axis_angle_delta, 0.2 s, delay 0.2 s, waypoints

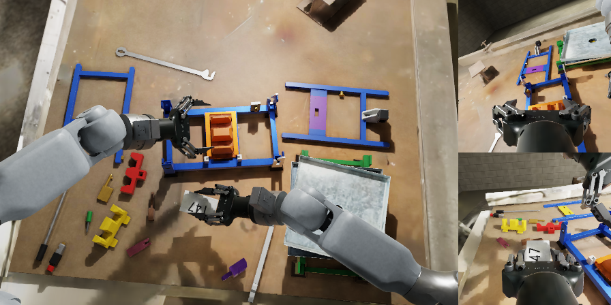R 377 162 90, 11 85 -52, 99 -16 -5, 53. L 555 131 166, 36 -71 -60, -91 -15 -38, 101. Camera 156 56 1149, 32 3 -95, 8 -100 0

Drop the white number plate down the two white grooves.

right position: 2.4 -9.0 7.0; rotation: 0.90 -0.14 -0.41 21.2; gripper: 1.2
left position: -3.6 -4.5 7.7; rotation: -0.13 -0.98 -0.11 20.4; gripper: 10.2
